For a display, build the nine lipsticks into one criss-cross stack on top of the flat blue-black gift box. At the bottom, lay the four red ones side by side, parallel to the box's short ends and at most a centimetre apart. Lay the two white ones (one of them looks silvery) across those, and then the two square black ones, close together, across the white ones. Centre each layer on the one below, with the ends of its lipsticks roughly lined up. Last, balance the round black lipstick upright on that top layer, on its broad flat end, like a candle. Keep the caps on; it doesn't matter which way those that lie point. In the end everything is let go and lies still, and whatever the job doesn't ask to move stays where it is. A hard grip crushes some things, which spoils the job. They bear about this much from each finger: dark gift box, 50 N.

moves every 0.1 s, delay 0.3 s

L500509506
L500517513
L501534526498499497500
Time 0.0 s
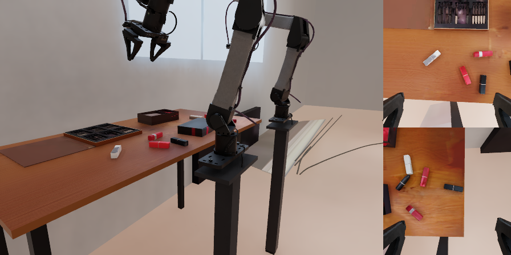C514 R561501592463589528559499581090 L459496445461588528558500581090

L500543537497498495500
L498550544495496493500
L494556547493493490500
L493559548491491488500
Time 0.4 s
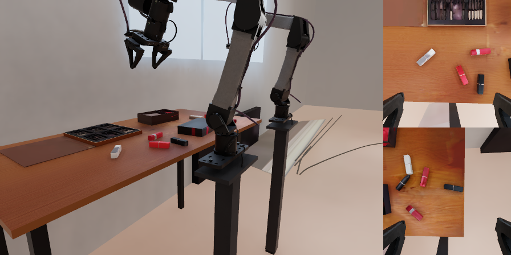C514 R561501592463589528559499581090 L461504451465589528561499579090

L494559546490491487500
L497558544490491486500
L497555543490491486500
L497551540491491487500
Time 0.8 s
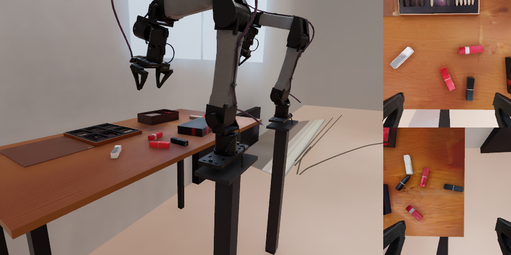C514 R561501592463589528559499581090 L461523468478596519561498580090

L499551535491492487500
L502547523493494490500
L505542514495495493500
L505530506498497496500
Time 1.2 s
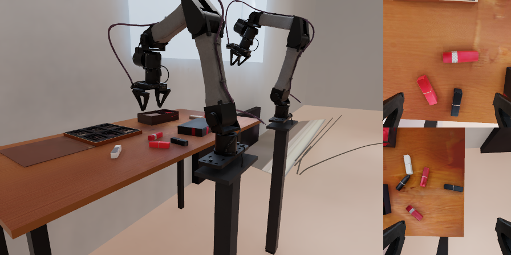C514 R561501592463589528559499581090 L460543482493600506556499583090

L505523502499498497500
L506517499499499497500
L507512498498499497500
L508509497497499497500
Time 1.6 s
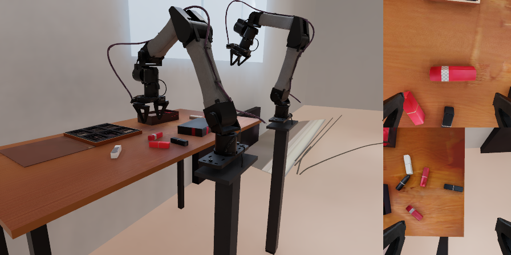C514 R561501592463589528559499581090 L459555487497600502553500585090

L508508496497499496500
L509508495497499496500
L509508495496499496500
L509508494496499496500
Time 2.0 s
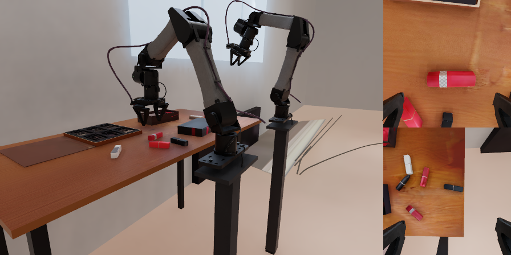C514 R561501592463589528559499581090 L459556488496600504552499585090

L509508494496499496500
L509507494496500496500
L509507494496500496500
L509507494496500496500
L509508494496500496500
L509507494496500496500
L509507494496500496500
L509506495497500496500
L509506495497500496500
L509506495497500496500
L509506494497500496500
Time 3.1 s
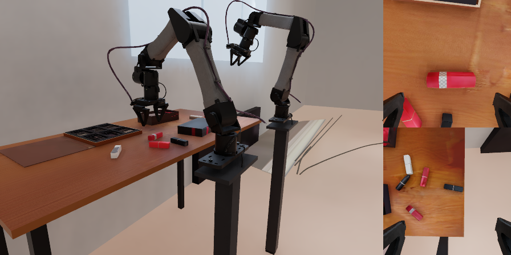C514 R561501592463589528559499581090 L459557488496600504552499585090

L509506494497500496500
L508505495497500497500
L506504496497500497500
L506503496497500497500
L506503496497500497500
L505502497498500498500
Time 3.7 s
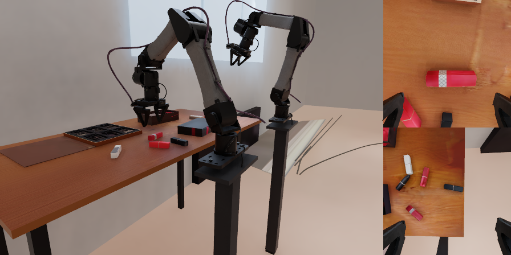C514 R561501592463589528559499581090 L459557488498600503552498585090

L504501497
L504501498
L504508501
L504514505500499500500
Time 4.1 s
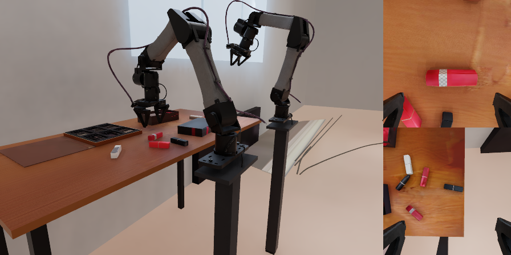C514 R561501592463589528559499581090 L460558487498600502552499585090

L504521506
L504524505
L502524503
L501523503
L501521502500500500500
L502519501499500499500
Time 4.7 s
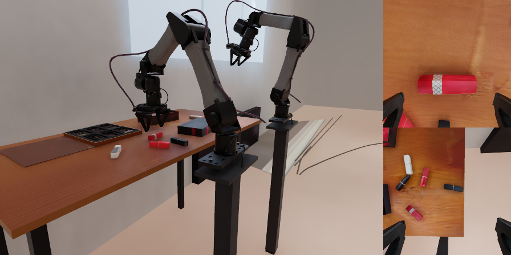C514 R561501592463589528559499581090 L461564489499600502552499585090

L502515499
L502511497
L503507497
L502505498
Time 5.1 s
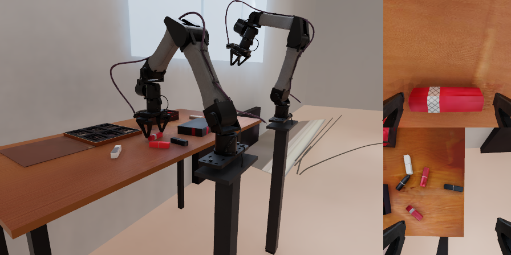C514 R561501592463589528559499581090 L461570489499600502552499586090

L501503499499500499477
L502502498499500499477
L502502498498500499488
L502502498498500499494
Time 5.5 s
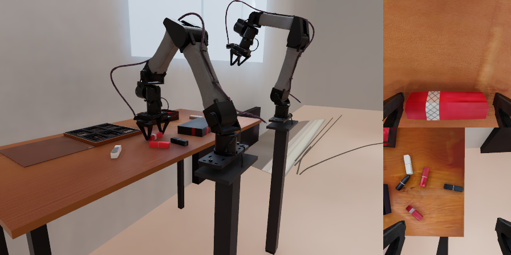C514 R561501592463589528559499581090 L461571488499600502552499586084

L502502498498500499494
L502502498499500499494
L502490498499500499504
L502478498
L507466503499504499500
L511455509500509500500
L527452522500523500500
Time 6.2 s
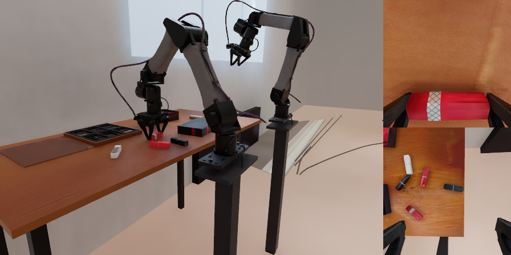C514 R561501592463589528559499581090 L462571488499600501552499586073

L541453532501536501500
L552460538501547501500
L557467539500551500500
L555472538500553500500
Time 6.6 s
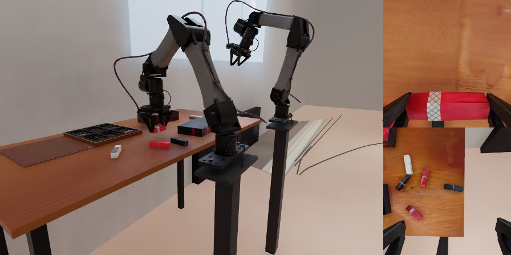C514 R561501592463589528559499581090 L466563493500600500561500579073

L553476539500553500500
L553486539499554500500
L555494537497555500500
L552498534496553500500
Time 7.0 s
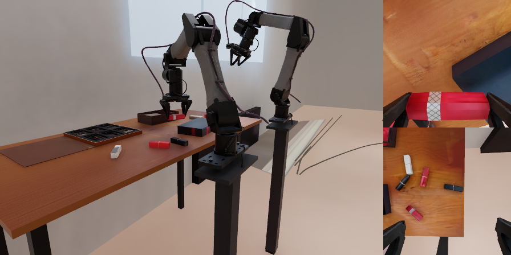C514 R561501592463589528559499581090 L485554508500600503592499538073

L548497532497550500500
L537500524497541500500
L528504517497534500500
L514510505497522500500
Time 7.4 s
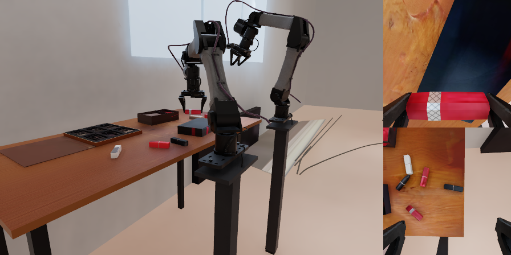C514 R561501592463589528559499581090 L503552523500600503599500485073

L505514500497513500500
L500510497498507500500
L499507499499504500500
L499505499
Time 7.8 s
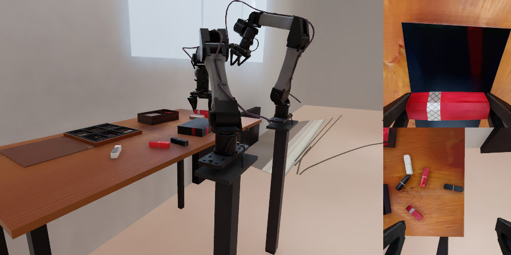C514 R561501592463589528559499581090 L512554530501600501589500455073

L499503499
L499503499
L499503499
L499503499
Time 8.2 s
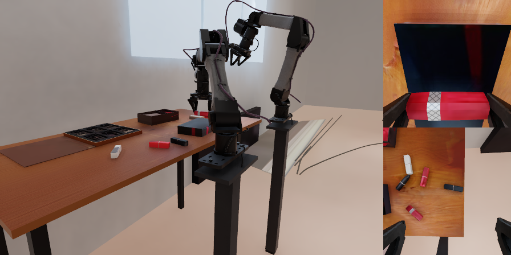C514 R561501592463589528559499581090 L512556530501600501588500452073

L499503499
L499502499
L499502499
L499502499
L499501499
L499502499
L499501499
L499501499
L499501499
L499501499
L499501499
L499501499
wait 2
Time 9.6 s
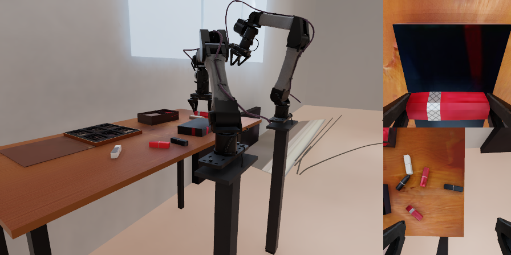C514 R561501592463589528559499581090 L512556530501600500587500452073

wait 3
L502504500
L503507502
L504511503
L504512504
L505511503
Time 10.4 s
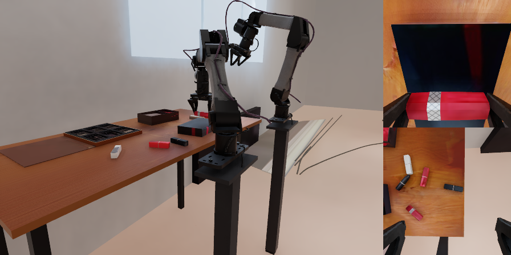C514 R561501592463589528559499581090 L512557530501600500587499451073

L505510503
L505507504
L504506504
L503503504
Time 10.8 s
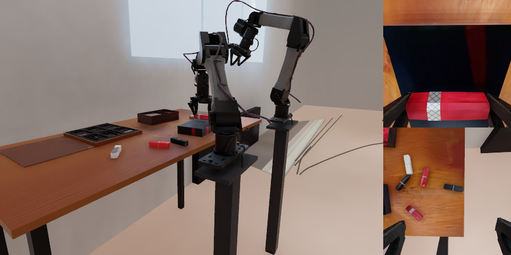C514 R561501592463589528559499581090 L513560530501600499587499451073

L503502502
L503501502
L503501502
L503500502
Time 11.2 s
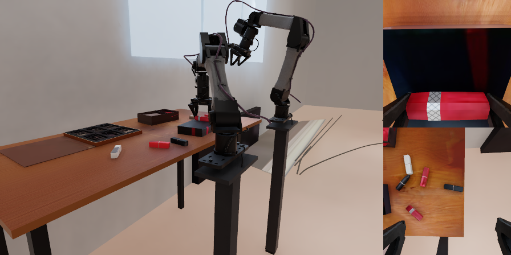C514 R561501592463589528559499581090 L513562530501600499587499451073

L503500502
L503500502
L503500502
L503500502
L502500501
hold
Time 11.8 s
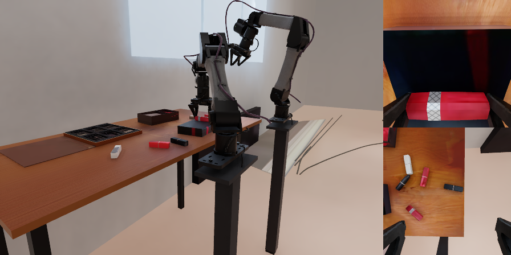C514 R561501592463589528559499581090 L513562530501600499587499450073

hold
hold
hold
hold
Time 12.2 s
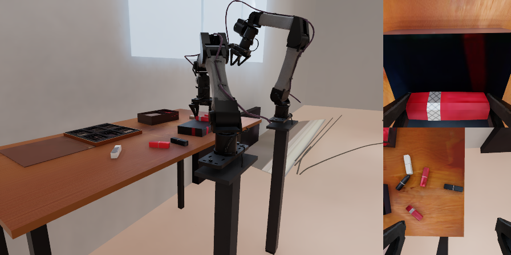C514 R561501592463589528559499581090 L514562531501600500587499450073

L500501500
L500501500500500499517
L500501500500500499517
L500501500500500499512
hold
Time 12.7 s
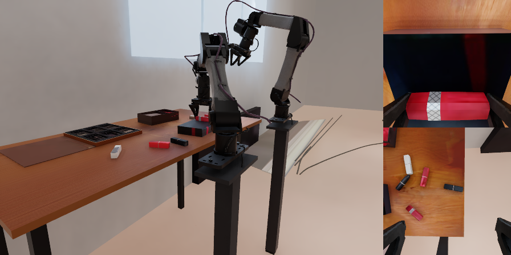C514 R561501592463589528559499581090 L514562531501600500587499451075

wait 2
L500489500
L500477501
L499464501
L498456501
L488466478498498499500
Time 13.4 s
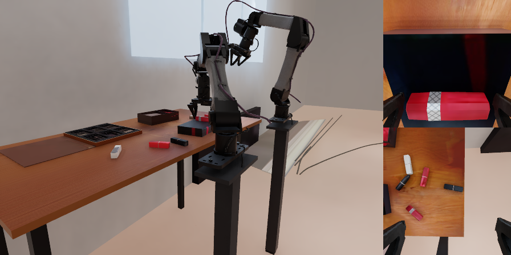C514 R561501592463589528559499581090 L514562531501600500587499451089

L479479457497496499500
L466488434496494499500
L456480434503492501500
L452476439509493502500
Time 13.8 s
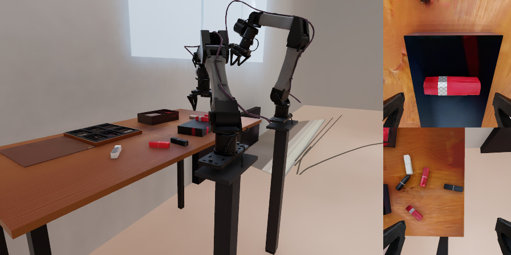C514 R561501592463589528559499581090 L513554530501600500588499452089

L452479442511494503500
L452486442510495503500
L452491441508496503500
L453495440507497503500
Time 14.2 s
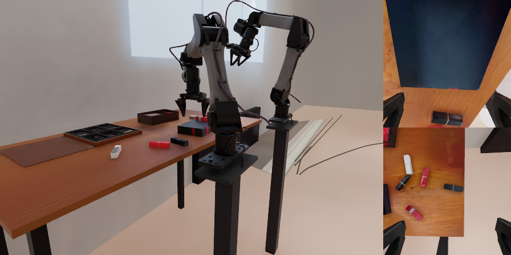C514 R561501592463589528559499581090 L499553503503600492593494463089

L453496439506497504500
L457499443506499504500
L460501448505500504500
L469507463505502505500
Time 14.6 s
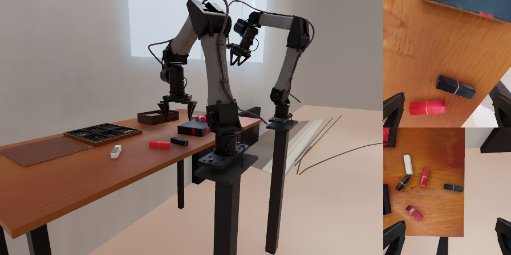C514 R561501592463589528559499581090 L484553480504600495597495474089

L477511475504504505500
L485512489504505505500
L489510499504505505500
L491504503503504505500
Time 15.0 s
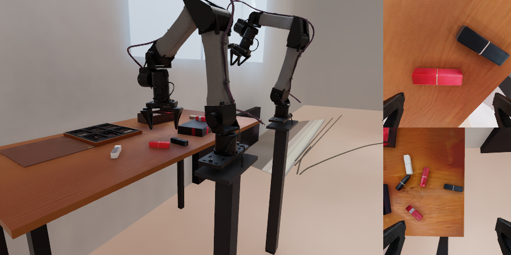C514 R561501592463589528559499581090 L472557462504600497598495482089

L493500503502503504500
L494498502501502503500
L496498500
L497498499
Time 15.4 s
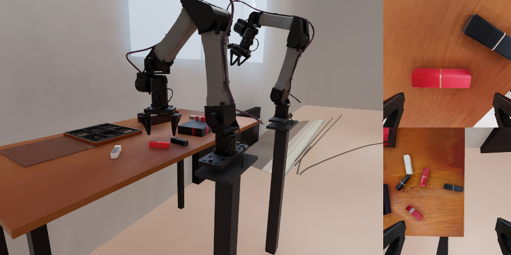C514 R561501592463589528559499581090 L471561460502600500598498479089

L498498499
L498498499
L498498498
L498498498
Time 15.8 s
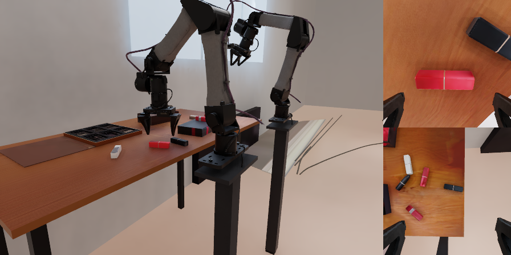C514 R561501592463589528559499581090 L470561461501600500598499479089

L498498498
L498498498
L498498498
L498498498
L498498499
L499498499
L499498499
L499498500
L499498500
L499498500
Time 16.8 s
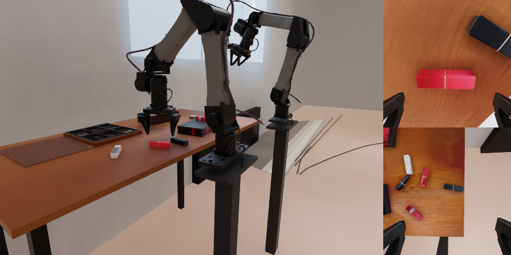C514 R561501592463589528559499581090 L470561461500600500597500477089

L499498500
L499498500
L499498500
L499498500
L499498500
L500498500
L496505501502500501500
L493512502503500502500
L493519502502500502500
L496525502
L498526501
L499525500500501500500
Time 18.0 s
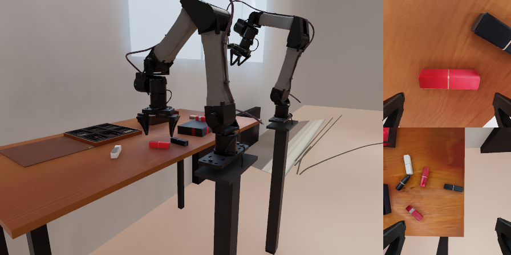C514 R561501592463589528559499581090 L468562460499600501597501478089

L500519500500501499500
L501515500
L501510500
L501507500
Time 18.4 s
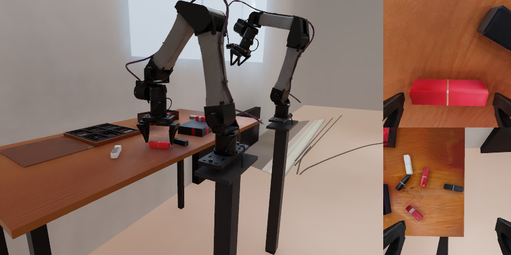C514 R561501592463589528559499581090 L468569460499600501597501477089

L501505500500500499480
L502505500500500499480
L502505500499500498489
L502505500499500498494
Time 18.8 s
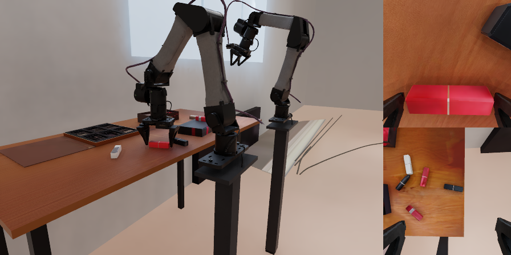C514 R561501592463589528559499581090 L468571460499600501597501477085

L502505500499500498494
L502505500499500498494
L502493500499500498504
L502481500
L506468505
L508457512501501500500
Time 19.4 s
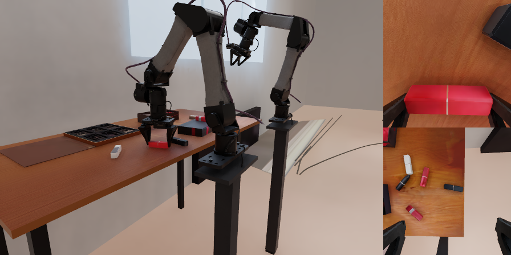C514 R561501592463589528559499581090 L468571460499600501597501477075

L520453531502503501500
L533455549501505501500
L545465562500506499500
L549472564499504498500
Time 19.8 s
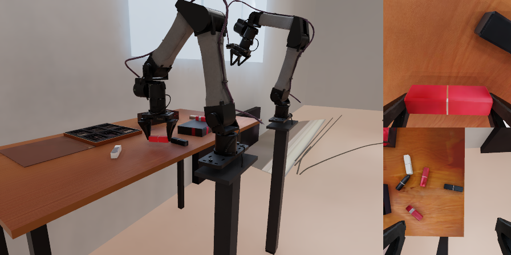C514 R561501592463589528559499581090 L469564462500600500597500475075

L548482563498502498500
L548487563497501498500
L547489564498502498500
L546490566499502499500
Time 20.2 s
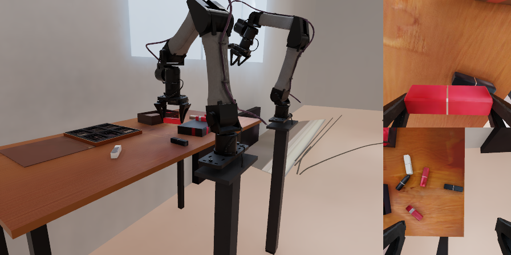C514 R561501592463589528559499581090 L482553484499600503592502462075

L543492560499502499500
L541495555498501499500
L533500540498500499500
L526505529497500499500
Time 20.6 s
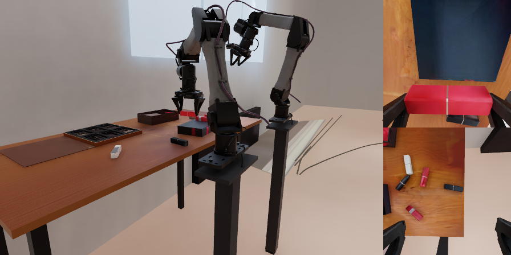C514 R561501592463589528559499581090 L497551508499600502589502454075

L515510511497499499500
L508512503498498499500
L504508498
L503504499
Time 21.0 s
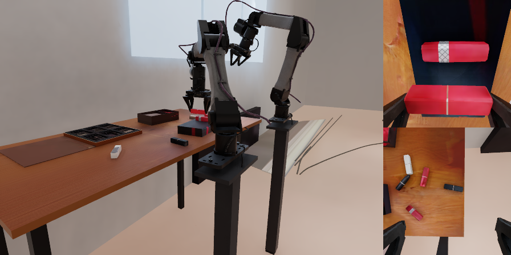C514 R561501592463589528559499581090 L508552523500600502586501450075

L503501501
L503500502
L503500502
L503500502
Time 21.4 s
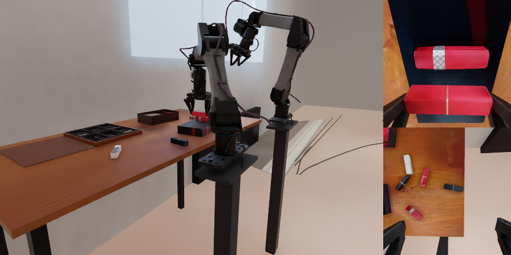C514 R561501592463589528559499581090 L508555523500600499587500450075

L503500502
L503500502
L503500502
L503500502
L503500501
L503500501
L503500500
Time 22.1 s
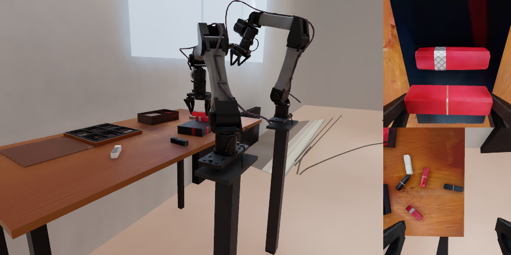C514 R561501592463589528559499581090 L508555523500600500587500451075

L503500500
L503500500
L503500500
L503500500
L503500500
L503500500
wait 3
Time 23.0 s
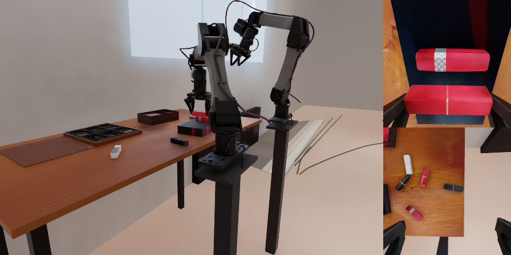C514 R561501592463589528559499581090 L509555523500600500587500451075

hold
L501504500
L501508501
L502511501
L502513502501499501500
L502514503
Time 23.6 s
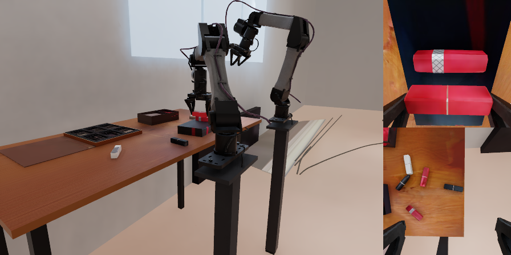C514 R561501592463589528559499581090 L509556523500600500587500451075

L501514504
L499510505
L498509503
L498506502
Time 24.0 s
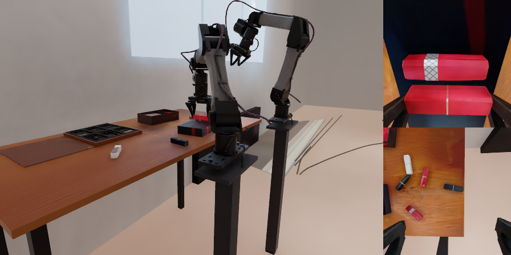C514 R561501592463589528559499581090 L510559523500600500588500452075

L499505501
L499504501
L499503500
L499503500
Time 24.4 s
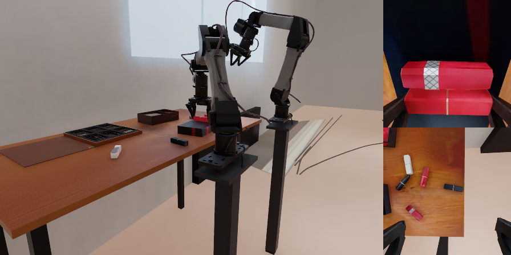C514 R561501592463589528559499581090 L510561524500600501588500452075

L499503500
L499503500
L499503500
L499503500
L498503500
L498501500
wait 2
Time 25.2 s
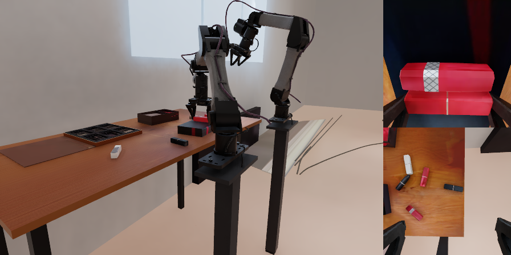C514 R561501592463589527559499581090 L510561524500600501588500452075

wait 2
R494509499500499500500 L498501500
R489517498500497499500 L498502500
R477534497500489496500 L499502500500500501515
R467542497502482494500 L499502500500500501515
R461549499503473490500 L499489500500500500511
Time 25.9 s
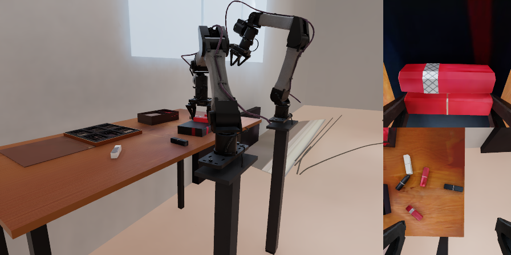C514 R561502592463589527558499581090 L510562524500600501588500452075

R458550500504466488500 L499477501
R460547501505461488500 L499462501
R462544499506457487500 L498452501
R466543498505455486500 L490455479500494500500
